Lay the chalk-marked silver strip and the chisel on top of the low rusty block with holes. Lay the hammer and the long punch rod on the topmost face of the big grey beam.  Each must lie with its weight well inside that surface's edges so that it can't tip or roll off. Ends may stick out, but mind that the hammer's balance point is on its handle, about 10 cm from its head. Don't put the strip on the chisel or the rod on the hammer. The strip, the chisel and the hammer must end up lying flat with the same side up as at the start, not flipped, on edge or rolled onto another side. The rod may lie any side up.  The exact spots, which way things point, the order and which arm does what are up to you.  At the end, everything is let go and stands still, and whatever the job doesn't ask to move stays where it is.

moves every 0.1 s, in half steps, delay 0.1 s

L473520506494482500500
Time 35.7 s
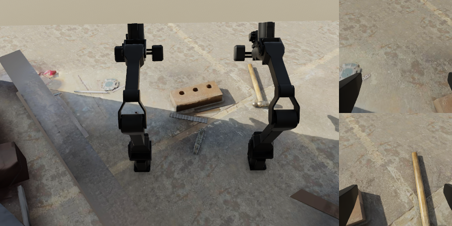C549 R586707511501566575600500499086 L469705509496564577600499506085

L446540515489464500500
L417562523483444497490
L406574526480434494490
L397578528479428490492
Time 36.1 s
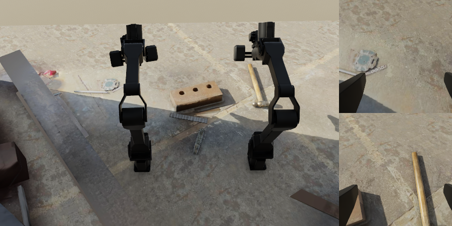C549 R586707511501566575600500499086 L456716513474572565593500537071

L396578530479428490500
L397578528482428487489
L399578527483428485500
L399578527486428483489
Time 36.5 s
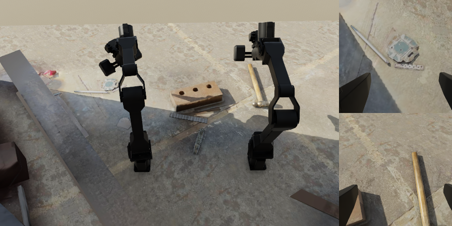C549 R586707511501566575600500499086 L433734519454583531558502582059

L397578528489428480500
L407574527492434480491
L416566525493438481500
L434552521496452484495
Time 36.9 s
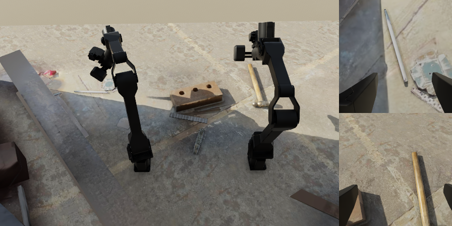C549 R586707511501566575600500499086 L416747524455589507521503598050

L447544517499460487500
L471522511502480493500
L490506504500494497500
hold
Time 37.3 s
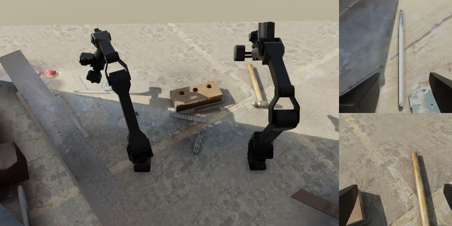C549 R586707511501566575600500499086 L409753526460592499504503600048

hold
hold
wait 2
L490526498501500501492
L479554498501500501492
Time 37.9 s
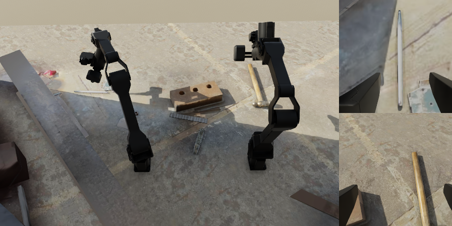C549 R586707511501566575600500499086 L409754526460592499504503600043

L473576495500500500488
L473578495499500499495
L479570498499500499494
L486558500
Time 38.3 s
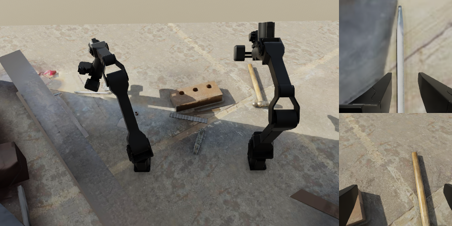C549 R586707511501566575600500499086 L404769525460592499503503600031

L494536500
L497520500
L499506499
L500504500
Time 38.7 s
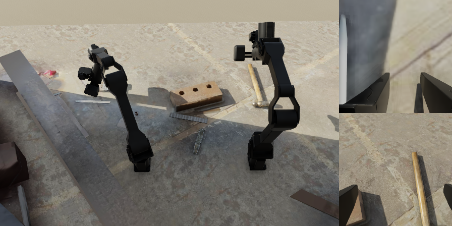C549 R586707511501566575600500499086 L403774525460592499504503600030

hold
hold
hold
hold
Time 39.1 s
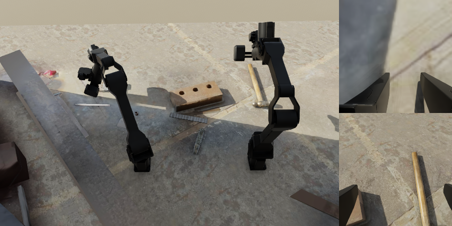C549 R586707511501566575600500499086 L403774525460592499504503600030

hold
L502476490500500500509
L505452482500500500509
L513456447501498501507
L518478414
L517502407
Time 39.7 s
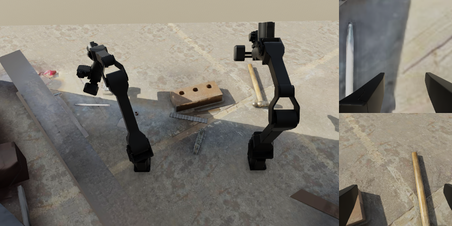C549 R586707511501567575600500499086 L405767515460592499503503600039

L515510417
L513526447
L508542471
L503532489
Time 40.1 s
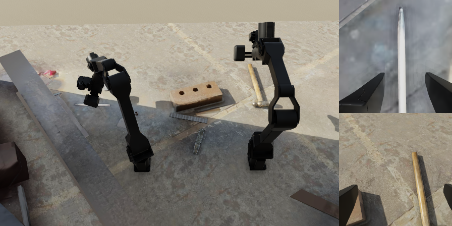C549 R586707511501567575600500499086 L407772503460592499503502600039

L499518496
L500506500
hold
hold
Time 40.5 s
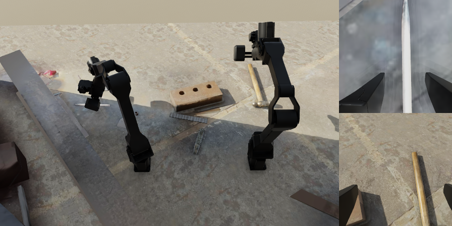C549 R586707511501567575600500499086 L407774503460592499503502600039

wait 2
L500506500
L500508500
L500510500
L500510497
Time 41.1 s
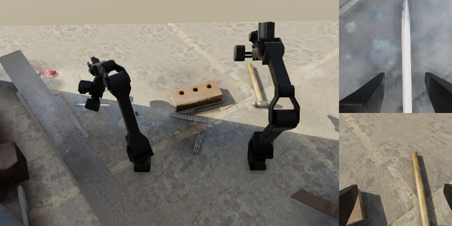C549 R586707511501567575600500499086 L407774503460591499503502600039

L500500500
hold
L500500500
hold
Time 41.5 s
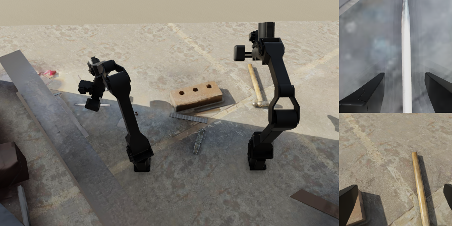C549 R586707511501567575600500499086 L407774503460591499503502600039

hold
L500500500501500501460
L500500500501500501460
L500502500500500500475
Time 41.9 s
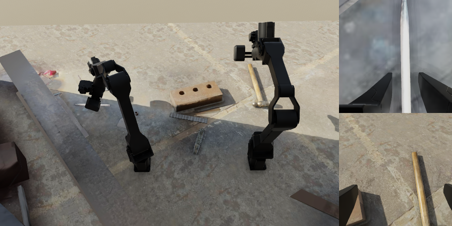C549 R586707511501567575600500499086 L407775503459591500503501600007

L500502497499500499494
L500500497500500500494
L501502499500500500494
L504468493
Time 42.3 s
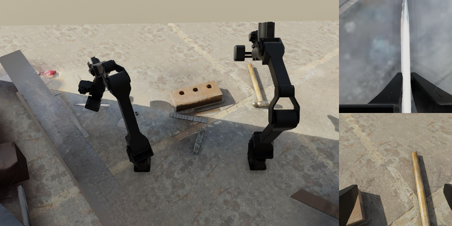C549 R586707511501567575600500499086 L407774503459591500503502600006

L506436489
L510400479501496501494
L512384472503492503494
L515374458501486504494
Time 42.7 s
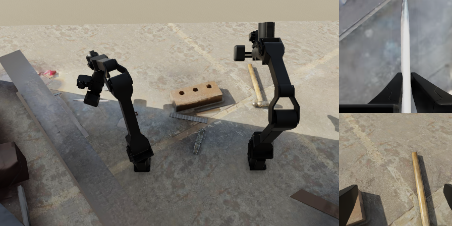C549 R586707511501567575600500499086 L409758499460591498501503600006

L514376451501482504494
L516376447501480504494
L516378447500482503494
L513380441501482504494
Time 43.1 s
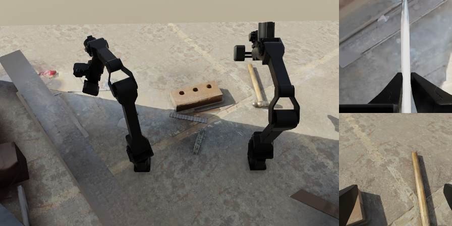C549 R586707511501567575600500499086 L412734489458590492488503599006

L509384434501480504494
L497396421507484507494
L486406409512488510494
L468434396510488510494
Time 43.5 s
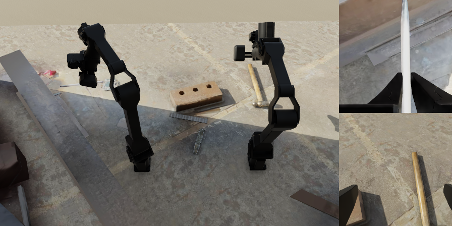C549 R586707511501567575600500499086 L411713474455589491477498597006

L458456386504486504494
L448480384499486496494
L444494385496486490494
L445508392497486489494
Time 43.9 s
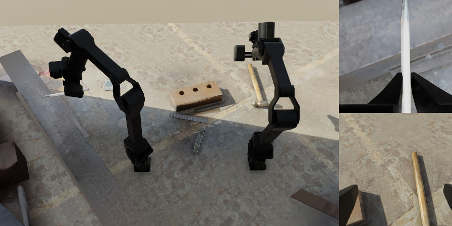C549 R586707511501567575600500499086 L399708447459590485465500594006

L448516401497488489494
L466536435499494493494
L481552466
L492540491
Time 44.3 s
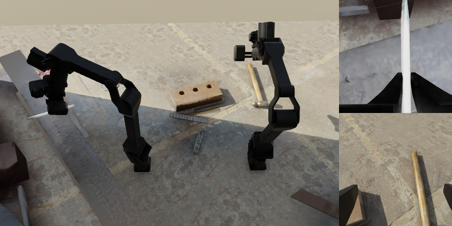C549 R586707511501567575600500499086 L393715436465592483461503592006

L497518497
hold
hold
hold
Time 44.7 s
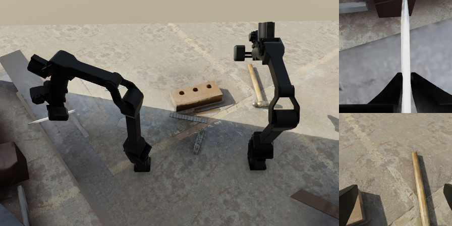C549 R586707511501567575600500499086 L393717435465592483462503592006

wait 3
L500504500
L500508500
L500510500
L500508500
